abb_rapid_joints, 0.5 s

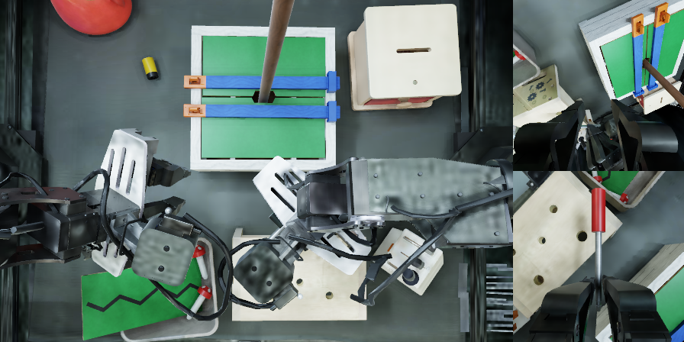R joints 0 3 6 14 68 -47, -56 -56 189, -23 20 -95, 71 71 -2, 7. L joints -9 -15 22 15 52 6, -7 86 229, 13 -53 -84, 91 -27 31, 30. Camera -2 3 701, 3 -3 -100, 0 -100 3
T_ROB_R: MoveAbsJ [0.4,2.6,5.6,13.9,68.3,-46.7], vmax, fine, tool0;
T_ROB_R: g_MoveTo 7.0;
T_ROB_L: MoveAbsJ [-8.8,-14.7,21.7,15.0,52.2,5.7], vmax, fine, tool0;
T_ROB_L: g_MoveTo 29.6;

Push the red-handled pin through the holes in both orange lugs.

T_ROB_R: MoveAbsJ [0.4,1.6,4.2,14.6,68.2,-46.9], vmax, fine, tool0;
T_ROB_R: g_MoveTo 0.0;
T_ROB_L: MoveAbsJ [-13.5,-16.1,21.5,17.2,48.6,23.8], vmax, fine, tool0;
T_ROB_L: g_MoveTo 29.9;
